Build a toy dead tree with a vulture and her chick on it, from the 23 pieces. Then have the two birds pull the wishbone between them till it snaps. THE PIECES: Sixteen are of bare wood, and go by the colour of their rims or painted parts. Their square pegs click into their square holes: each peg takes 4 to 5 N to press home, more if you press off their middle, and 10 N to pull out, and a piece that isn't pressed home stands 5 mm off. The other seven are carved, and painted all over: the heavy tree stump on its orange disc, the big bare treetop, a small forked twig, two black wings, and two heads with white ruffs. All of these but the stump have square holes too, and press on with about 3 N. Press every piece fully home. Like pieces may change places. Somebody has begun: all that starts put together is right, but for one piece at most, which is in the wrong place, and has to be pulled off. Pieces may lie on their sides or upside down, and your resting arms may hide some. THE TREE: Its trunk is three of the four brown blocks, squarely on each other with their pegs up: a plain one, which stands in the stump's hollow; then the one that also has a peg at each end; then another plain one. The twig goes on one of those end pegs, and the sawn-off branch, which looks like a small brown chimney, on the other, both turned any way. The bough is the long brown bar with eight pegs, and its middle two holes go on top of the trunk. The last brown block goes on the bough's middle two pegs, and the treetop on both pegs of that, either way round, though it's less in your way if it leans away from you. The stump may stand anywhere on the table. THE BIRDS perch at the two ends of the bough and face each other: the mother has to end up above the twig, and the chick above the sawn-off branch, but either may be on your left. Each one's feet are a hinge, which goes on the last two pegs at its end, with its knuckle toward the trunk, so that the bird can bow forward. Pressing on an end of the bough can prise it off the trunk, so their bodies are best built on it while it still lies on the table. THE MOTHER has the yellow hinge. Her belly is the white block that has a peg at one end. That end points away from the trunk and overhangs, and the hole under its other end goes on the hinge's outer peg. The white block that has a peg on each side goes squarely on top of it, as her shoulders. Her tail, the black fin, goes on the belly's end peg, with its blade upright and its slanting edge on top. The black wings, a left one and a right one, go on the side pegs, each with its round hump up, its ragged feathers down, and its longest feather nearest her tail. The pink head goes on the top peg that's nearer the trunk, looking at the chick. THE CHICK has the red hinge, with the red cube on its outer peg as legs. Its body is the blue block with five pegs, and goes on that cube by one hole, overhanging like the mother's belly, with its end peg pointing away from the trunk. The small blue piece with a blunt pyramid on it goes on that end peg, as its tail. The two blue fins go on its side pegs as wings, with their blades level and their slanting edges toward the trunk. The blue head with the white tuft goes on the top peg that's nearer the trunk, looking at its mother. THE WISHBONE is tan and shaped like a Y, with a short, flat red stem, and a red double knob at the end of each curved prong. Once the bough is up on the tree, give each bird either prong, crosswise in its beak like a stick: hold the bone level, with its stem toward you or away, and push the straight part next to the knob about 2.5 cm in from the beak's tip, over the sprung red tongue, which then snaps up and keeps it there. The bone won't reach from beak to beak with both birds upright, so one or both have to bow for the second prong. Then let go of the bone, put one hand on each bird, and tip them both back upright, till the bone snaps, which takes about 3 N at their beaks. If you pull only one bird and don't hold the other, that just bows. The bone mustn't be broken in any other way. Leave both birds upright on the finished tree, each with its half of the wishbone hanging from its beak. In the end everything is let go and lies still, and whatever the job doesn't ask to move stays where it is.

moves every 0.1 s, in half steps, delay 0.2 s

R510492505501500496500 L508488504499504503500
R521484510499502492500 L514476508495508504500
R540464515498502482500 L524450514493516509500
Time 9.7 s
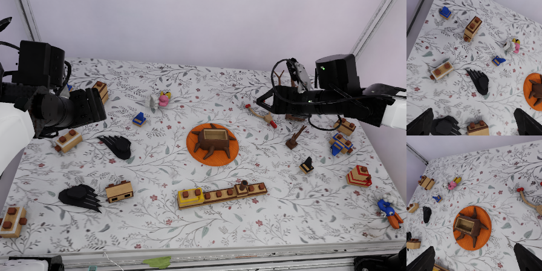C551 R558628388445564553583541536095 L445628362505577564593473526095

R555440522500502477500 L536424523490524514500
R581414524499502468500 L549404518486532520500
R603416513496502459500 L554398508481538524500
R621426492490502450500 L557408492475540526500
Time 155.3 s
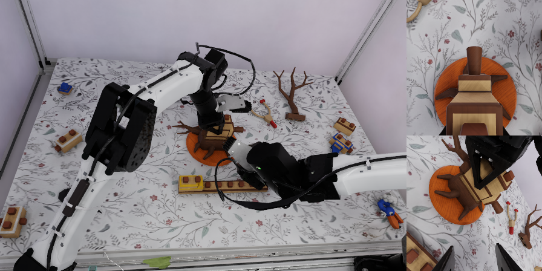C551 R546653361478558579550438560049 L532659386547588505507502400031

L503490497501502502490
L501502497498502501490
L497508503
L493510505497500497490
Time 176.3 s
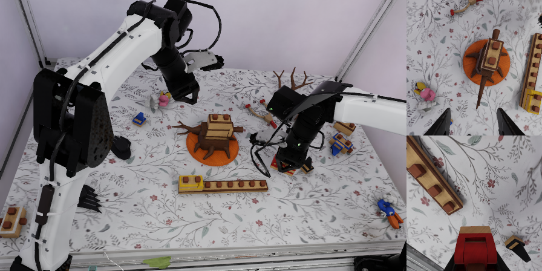C551 R573658356503600500539498592031 L508629387546587518532502405054

R437502485503442509490
R441504483502444510490
R443504485502450510490
R455500493502462510490
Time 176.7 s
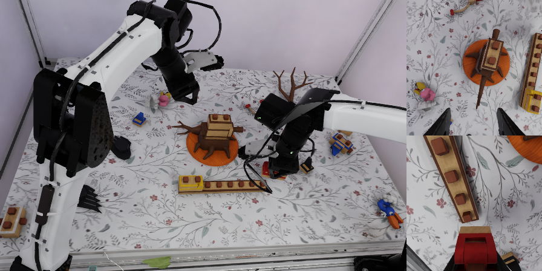C551 R567661352503600501513499599031 L508629387546587518532502405054

R463504499502474510490
R469506503502482510490
R472508504502486510490
R475510503501490508490
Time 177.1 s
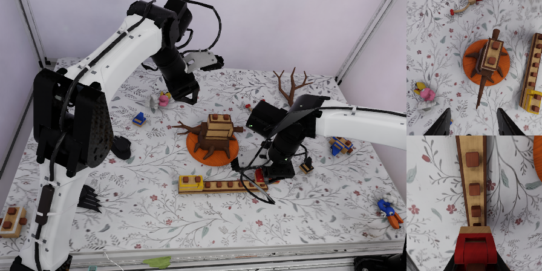C551 R563663349503600501495499600031 L508629387546587518532502405054

R479512501500492506490
R484514502500494506490
R487514500498496505490
R491514499
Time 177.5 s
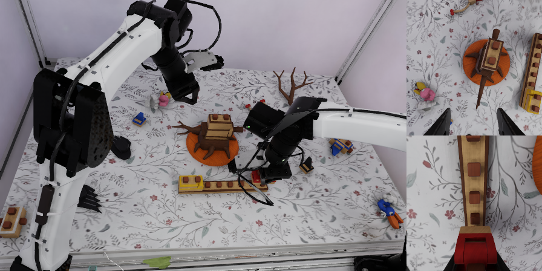C551 R561664350501600502491498600031 L508629387546587518532502405054

R493514498
R495514498
R495512498
R495510498
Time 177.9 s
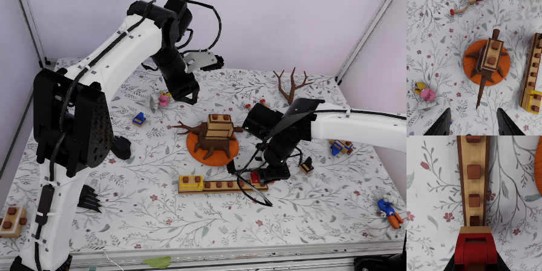C551 R561665350501600502490498599031 L508629387546587518532502405054

R495510498
R495508498
R495508498
R495506498
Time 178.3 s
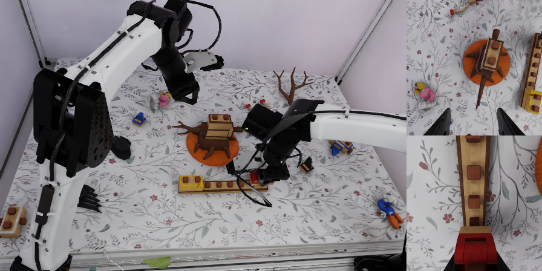C551 R561666350501600502490498599031 L508629387546587518532502405054

R497504497
hold
hold
hold
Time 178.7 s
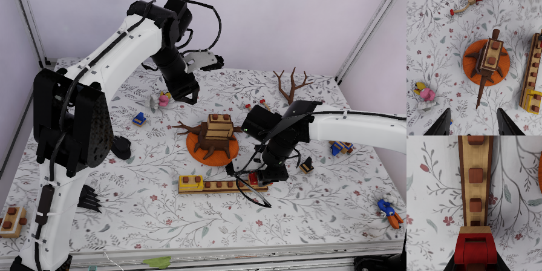C551 R560667350500600501489499599031 L508629387546587518532502405054

R499496503
R501496502
R501496502
R499496503
R499496503
R499496503
R500500506
R503504508503502501490
R503508508
R504512505
R503510503
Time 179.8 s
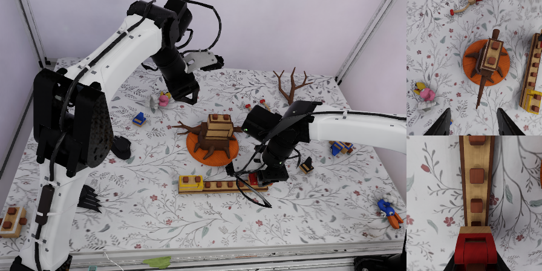C551 R560667350499600501489499599031 L508629387546587518532502405054

R503510501
R504508501
R504508501
R506508500
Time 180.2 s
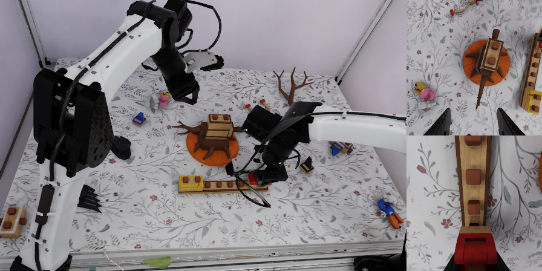C551 R560668350498600501490499599031 L508629387546587518532502405054

R506506500
R506506500
R504506501
hold
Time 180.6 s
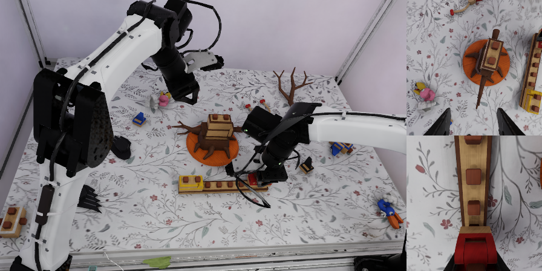C551 R560669350499600501490499599031 L508629387546587518532502405054

hold
hold
hold
hold
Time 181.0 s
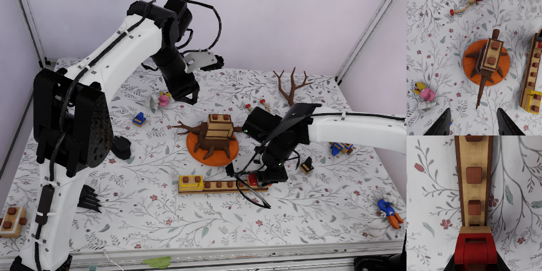C551 R560669350499600501490499599031 L508629387546587518532502405054

R500504500
R500504500
R500506500
R500508500
R500510500
R500510500
R500510500
R500510500
R500510500
R500510500
R500510500
R500510500
R500510500
R500510500
R500510500
R500510500
R500510500
R500510500
R501500502
R501490504497502499490
R501482504
R501472504
R498472505
R497470503
R494474500
R492480496
R490482497
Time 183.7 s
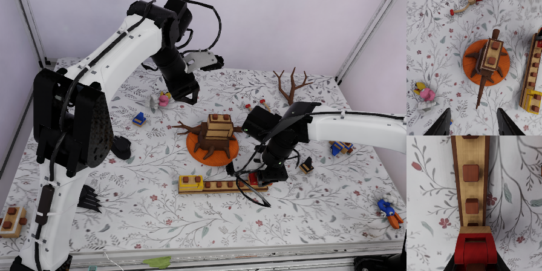C551 R561669351499600500491500600031 L508629387546587518532502405054

R490484495
R490484495
R490486495
R490486495
R490486495
R490486495
R490486495
R490486495
R492486496
R495488498
R497488499
R500492500
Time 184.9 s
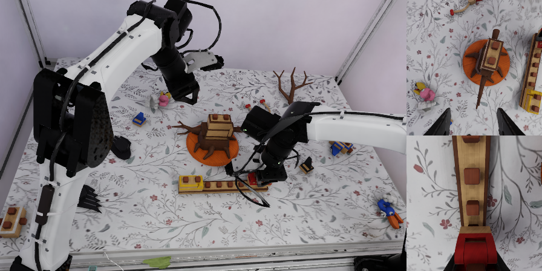C551 R560669350499600500490500600031 L508629387546587518532502405054

R501492502
R501494502
R501496502
R499496503
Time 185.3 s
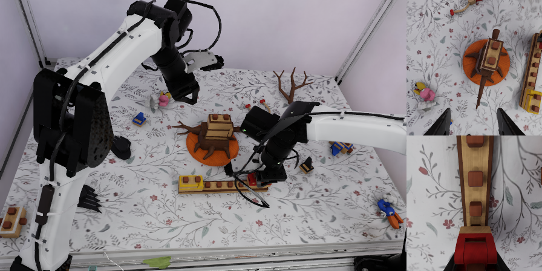C551 R560668350500600500490500600031 L508629387546587518532502405054

R499496503
R499496503
R499496503
R499496503
R499496503
R499496503
R499496503
R501498504
R505500507
R505502507
R505506507
R504506505
R503508501
R504508501
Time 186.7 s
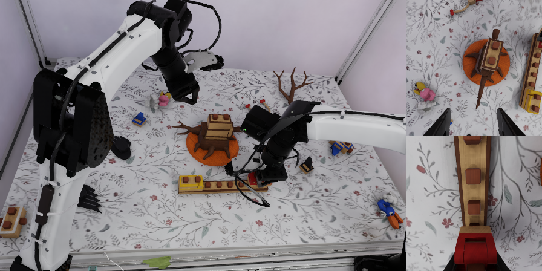C551 R560668350500600500491500600031 L508629387546587518532502405054

R504508501
R506508498
R506510498
R508510497
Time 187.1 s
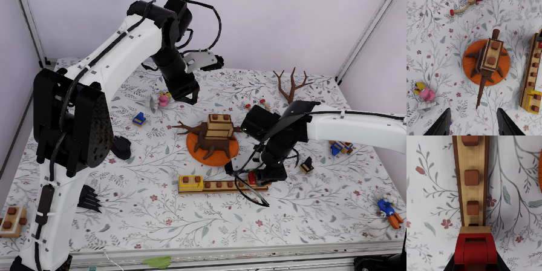C551 R560668350499600500491500600031 L508629387546587518532502405054

R508508497
R504504501
hold
R503502501
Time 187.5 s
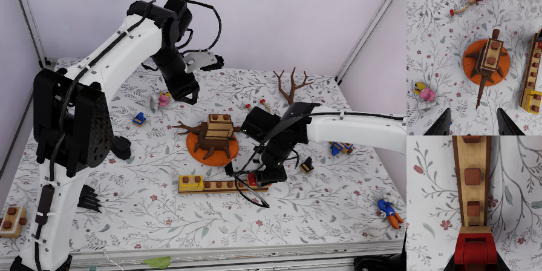C551 R560669350499600500491500600031 L508629387546587518532502405054

R502504499
R504504499
R501504497
R501504497
R501506497
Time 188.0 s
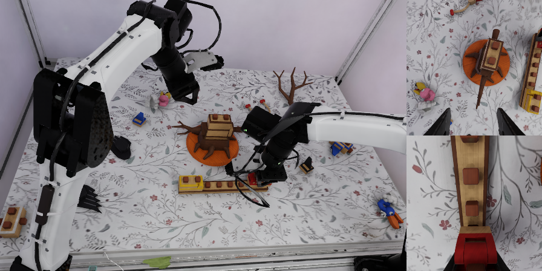C551 R560669351499600501491499600031 L508629387546587518532502405054

R501508497
R501510497
R501510497
R501510497
R503510497
R503510497
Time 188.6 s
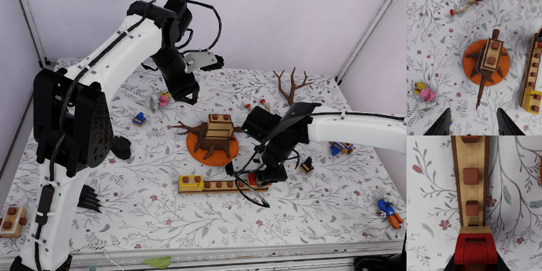C551 R560669351498600501491499600031 L508629387546587518532502405054

R503510497
R503510497
R503510497
R503510497
R503510497
R503510497
R503510497
R503510497
R503510497
R503510497 L507502491503506501500
R503510497 L513502483504510501500
R503510497 L517508466508518499500
R503510497 L519510453511524496500
R503510497 L523502430519534493500
R503510497 L531488421529542487500
R503510497 L528478443529534485500
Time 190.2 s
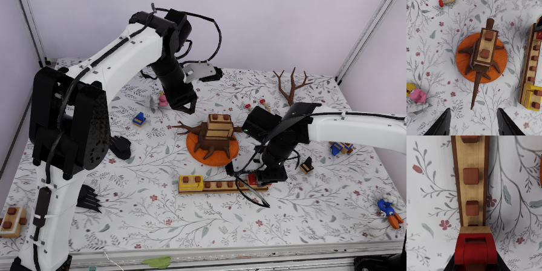C551 R560669351498600501491499600031 L508636383545589513526501404054

R503510497 L526486444529534485500
R503510497 L522498445529534485500
R503508497 L516514439524530489500
R503510497 L515514431524532489500
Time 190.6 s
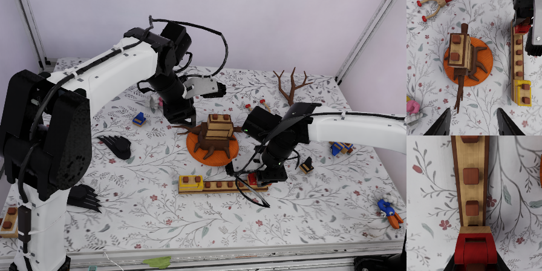C551 R560669351498600501491499600031 L509636372550585513511509401054

R503510497 L516508432527532486500
R503510497 L511512432525532487500
R503510497 L507516427525532487500
R503510497 L507520427525532487500
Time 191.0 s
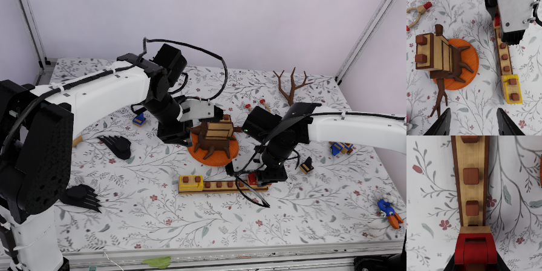C551 R560669351498600501491499600031 L509642361554583512498515401054

R503510497 L505524428523530487500
R503510497 L503526427523530487500
R503510497 L501526427523528487500
R503510497 L498528430523528487500
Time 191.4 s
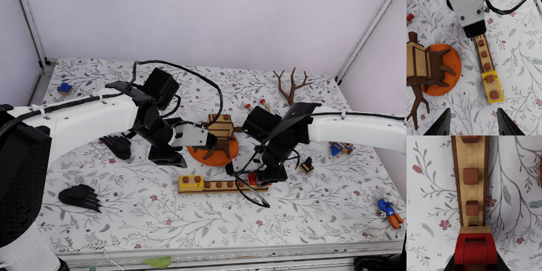C551 R560669351498600501491499600031 L508647349558581510485523404054

R503510497 L497526435521526488500
R503510497 L500520447519522489500
R503510497 L502518452516520490500
R503510497 L502514459514516491500
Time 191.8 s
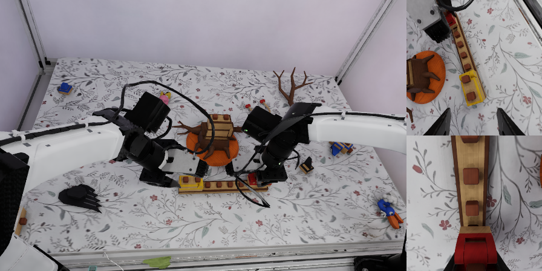C551 R560669351498600501491499600031 L505653339562578510475531408054

R503510497 L503512467510514492500
R503510497 L502510470508512493500
R503510497 L503510473509510495500
R503510497 L502510470507510495500
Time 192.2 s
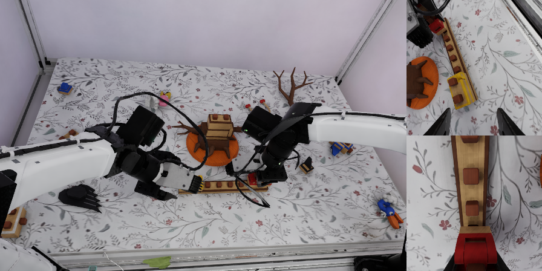C551 R560669351498600501491499600031 L504655334564576510470536412054

R503510497 L500510470505510496500
R503508497 L499510473505508496500
R503508497 L499512473505508496500
R503510497 L500510477503506497500
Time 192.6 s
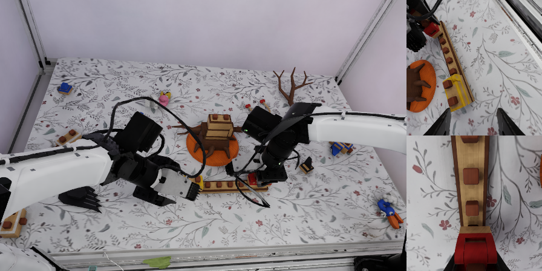C551 R560669351498600501491499600031 L504657331565575510468539414054

R503508497 L501506480502506495500
R503508497 L503504486501504496500
R503508497 L503504486
R503510497 L502504487
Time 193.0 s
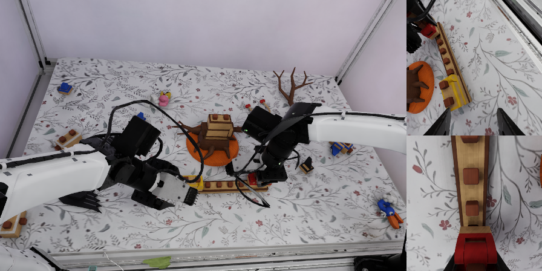C551 R560669351498600501491499600031 L504658330566575510467540415054

R503508497 L501504485
R503508497 L502504487
R503508497 L503502490
R503508497 L503500497
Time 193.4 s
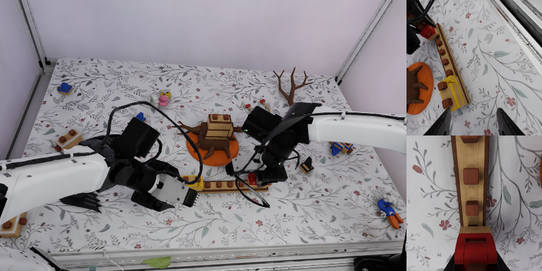C551 R560669351498600501491499600031 L504658329566574509467540415054

R503508497
R503508497
R503508497
R503508497
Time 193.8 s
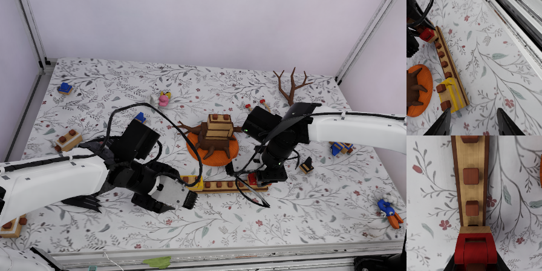C551 R560669351498600501491499600031 L504658328567574509466541415054

R504500499
R503490501
R503482501
R501472502
R501470502
R499470504
R493474505
R489480504
R487482505
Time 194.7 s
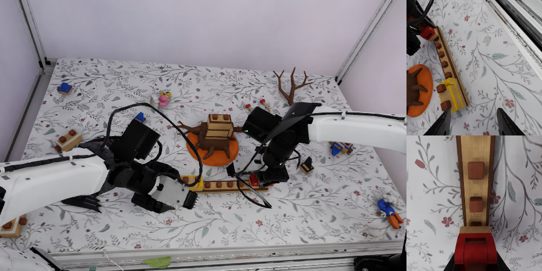C551 R561669350500600500490500600031 L504658328567574509466541415054

R486484503
R486484503
R484486504
R485486501
R484486502
R485486501
R484486502
R484486502
R484486502
R486486503
R487486505
R491488503
R496492501
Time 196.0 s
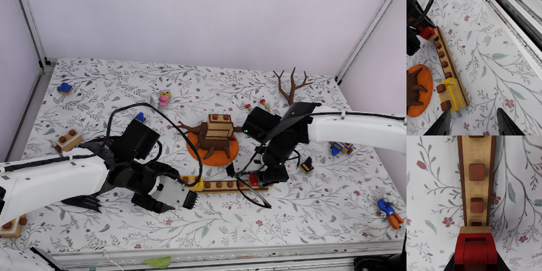C551 R561668350500600500490500599031 L504658328567574509466541415054

hold
hold
hold
hold
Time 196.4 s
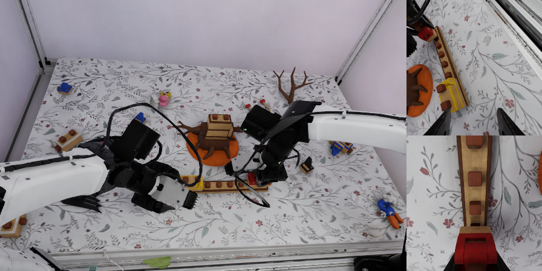C551 R560667350499600501490499600031 L504658328567574509466541415054

hold
R501502504
R504504505
R504506505
R505510507
R505510507
R504512505
R505512507
R504512505
R504512505
R506514504
R508514504
R508514504
R504510501
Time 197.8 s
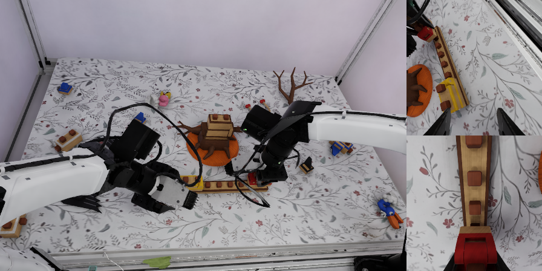C551 R560668350499600501491499600031 L504658328567574509466541415054

R502506499
R501504497
R503504497
R503504497
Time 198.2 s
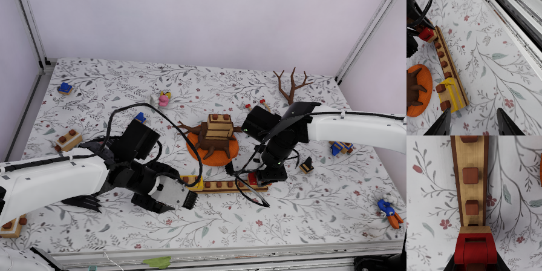C551 R560669350499600501492499600031 L504658328567574509466541415054

R501504497
R501504497
R501504497
R501508497
R501510497
R501510497
R501510497
R501510497
R501510497
R501510497
R501510497
R501510497
R501508497
R501508497
R501510497
R501510497
R501508497
R501510497
R502500499
R500490500
R500482500
R501472502
R499470503
R499468503
R494474502
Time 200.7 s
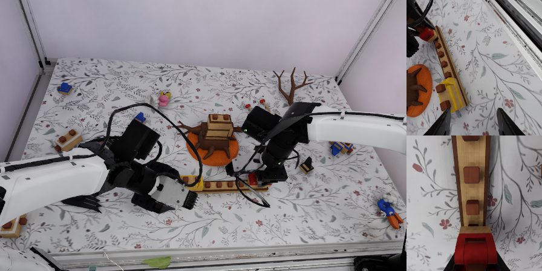C551 R561669350500600500491500600031 L504658328567574509466541415054

R488480502
R486482503
R485484501
R485484501
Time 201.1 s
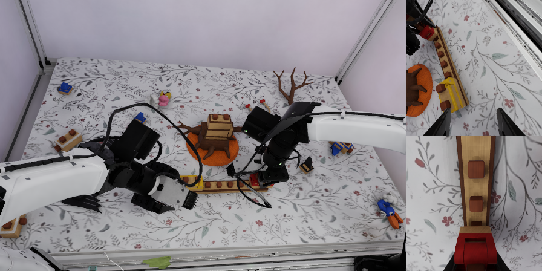C551 R562669350501600499490501600031 L504658328567574509466541415054

R485486501
R485486501
R485486499
R485486499
R485486501
R485488501
R486488503
R489488504
R493490505
R497494503
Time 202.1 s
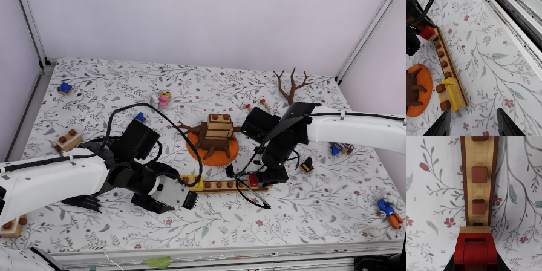C551 R560668349500600500490500599031 L504658328567574509466541415054

hold
hold
hold
hold
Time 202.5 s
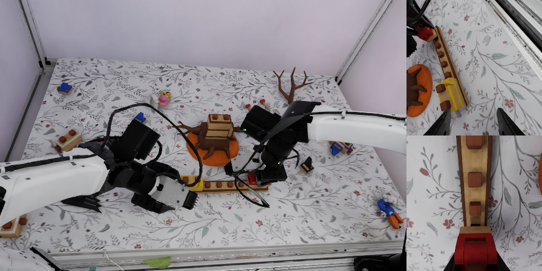C551 R559668350499600501490499600031 L504658328567574509466541415054

hold
R504502501
R508504504
R508506504
R508508504
R508510504
R508510504
R508512504
R509512501
R509512501
R511512500
R511512500
R511514500
R509510501
R505506502
hold
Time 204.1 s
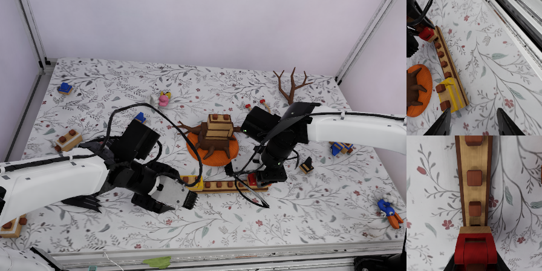C551 R560669350499600500491500600031 L504658328567574509466541415054

hold
R501504497
hold
hold
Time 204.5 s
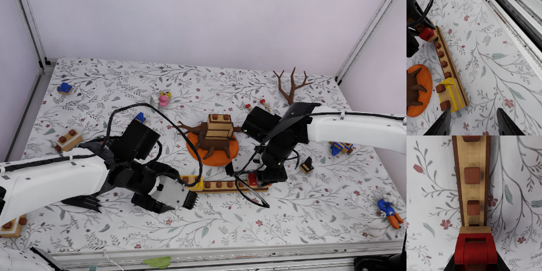C551 R560669350499600500491499600031 L504658328567574509466541415054

R501504497
R501506497
R502510499
R501508497
R501510497
R501508497
R501508497
R501508497
R501508497
R502508499
R501508497
R502508499
R502508499
R501508497
R501508497
R501508497
R500500500
R500490500
R500482500
R498472501
R497470503
R497468503
R492474501
R487480500
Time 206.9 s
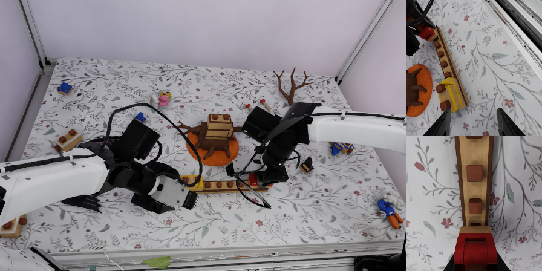C551 R561669350500600500491500600031 L504658328567574509466541415054

R485484501
R485486499
R485486499
R485488499
R485488499
R485488499
R485488499
R485488499
R487488500
R489488504
